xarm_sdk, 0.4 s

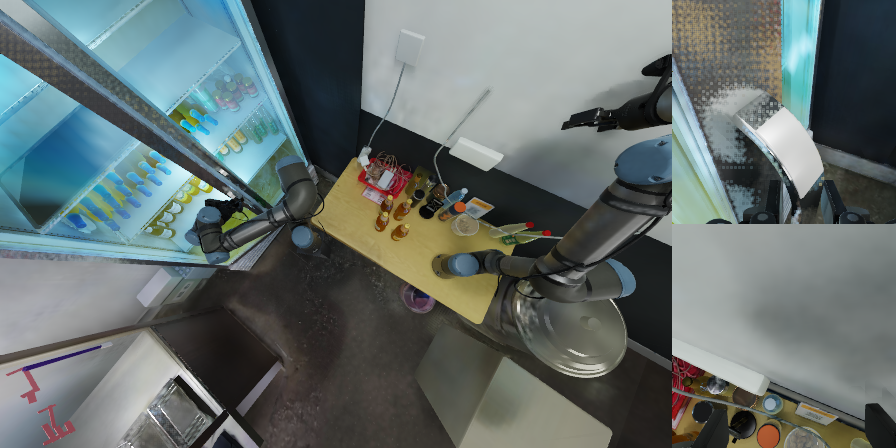R 383 -472 705, 46 2 -89, 3 -100 -1, 88. L 122 777 334, 82 -1 -57, -2 -100 0, 29. Camera -145 106 1226, 23 14 -96, 19 -98 -9
right.set_servo_cartesian([383.3, -471.8, 705.0, -179.3, -27.5, 1.4])
right.set_gripper_position(850)
left.set_servo_cartesian([121.8, 776.5, 334.1, 180.0, -55.1, -1.0])
left.set_gripper_position(282)

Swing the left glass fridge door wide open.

left.set_servo_cartesian([102.8, 755.7, 334.8, 179.4, -54.8, -3.0])
left.set_gripper_position(273)
